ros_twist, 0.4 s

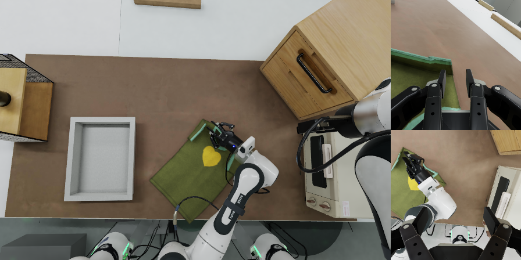R 548 -330 383, -2 4 -100, 7 -100 -4, 88. L 605 -76 52, 65 69 -31, 75 -55 36, 33. Camera 478 23 897, 12 -3 -99, 1 -100 3

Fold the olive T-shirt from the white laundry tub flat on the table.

right_twist: {linear: {x: 0.000, y: 0.000, z: 0.000}, angular: {x: 0.00, y: 0.00, z: 0.00}}
right_gripper: {position: 0.088}
left_twist: {linear: {x: 0.002, y: 0.002, z: -0.002}, angular: {x: -0.01, y: 0.00, z: 0.00}}
left_gripper: {position: 0.032}
